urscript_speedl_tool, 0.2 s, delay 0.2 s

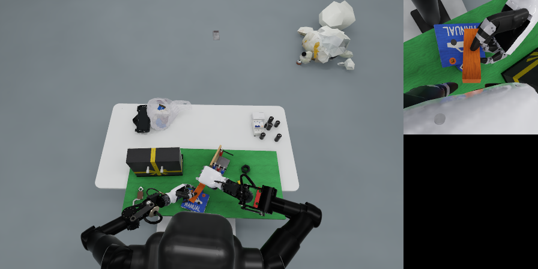R 23 1068 299, -34 93 -12, -84 -24 48, 38, tips -56 110 186, -62 171 204, -63 120 151, -83 124 141, -103 129 132. L -18 1127 271, 99 -11 9, 1 69 73, 17, tips 36 117 187, 39 172 198, 43 126 147, 64 131 139, 85 135 132. Camera 1286, 1 88 47, 100 -1 0

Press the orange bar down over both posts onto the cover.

speedl(in_tool([-0.049, -0.087, -0.007, 0.21, 0.07, -0.09]), a=5) # right
rq_move(135) # right
set_thumb([0.000, 0.000, 0.000]) # right
set_index([0.000, 0.000, 0.000]) # right
set_middle([0.000, 0.000, 0.000]) # right
set_ring([0.000, 0.000, 0.000]) # right
set_little([0.000, 0.000, 0.000]) # right
speedl(in_tool([0.009, 0.012, 0.003, 0.02, 0.28, 0.27]), a=5) # left
rq_move(255) # left
set_thumb([0.000, 0.000, 0.000]) # left
set_index([0.000, 0.000, 0.000]) # left
set_middle([0.000, 0.000, 0.000]) # left
set_ring([0.000, 0.000, 0.000]) # left
set_little([0.000, 0.000, 0.000]) # left
